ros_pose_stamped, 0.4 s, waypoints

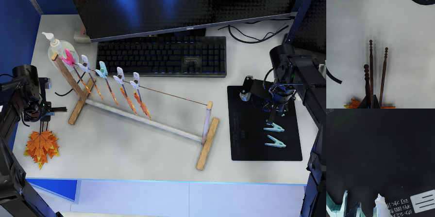R 403 -263 48, 0 2 -100, 95 -32 -1, 16. L 354 436 47, 10 24 -97, 11 -97 -22, 2. Camera 7 -19 987, 38 8 -92, 5 -100 -6
right_pose: {position: {x: 0.4034, y: -0.2633, z: 0.0477}, orientation: {x: -0.811, y: -0.584, z: -0.007, w: 0.009}}
right_gripper: {position: 0.0158}
left_pose: {position: {x: 0.3543, y: 0.4360, z: 0.0472}, orientation: {x: -0.990, y: -0.048, z: -0.057, w: 0.116}}
left_gripper: {position: 0.0023}

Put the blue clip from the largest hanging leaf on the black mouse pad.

right_pose: {position: {x: 0.3996, y: -0.2675, z: 0.0337}, orientation: {x: -0.811, y: -0.584, z: 0.004, w: 0.007}}
right_gripper: {position: 0.0000}
left_pose: {position: {x: 0.3523, y: 0.4359, z: 0.0292}, orientation: {x: -0.991, y: -0.054, z: -0.032, w: 0.122}}
left_gripper: {position: 0.0000}
